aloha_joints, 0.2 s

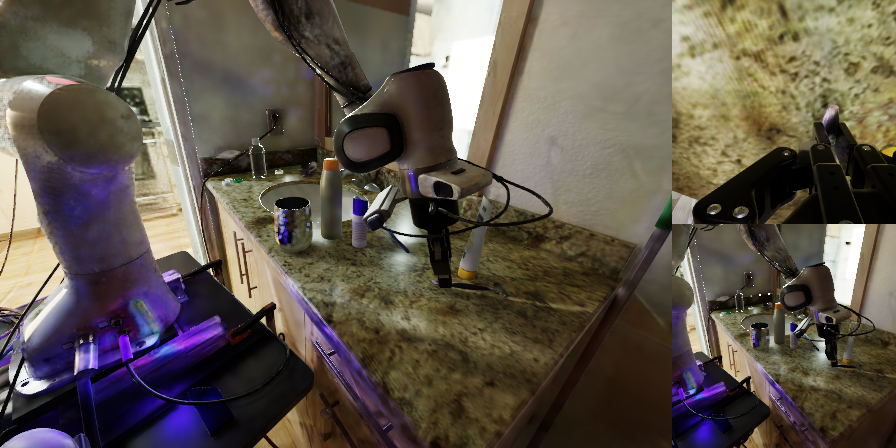R joints 15 26 -51 -137 37 165 0, 406 -388 27, 10 -28 -95, 92 39 -2, 13. Camera -18 -507 327, 66 61 -44, 68 -73 2
[0.265, 0.457, -0.897, -2.383, 0.638, 2.876, 0.007, 0.15]

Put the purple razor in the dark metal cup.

[0.565, 0.352, -1.210, -2.448, 0.473, 2.780, 0.143, 0.00]
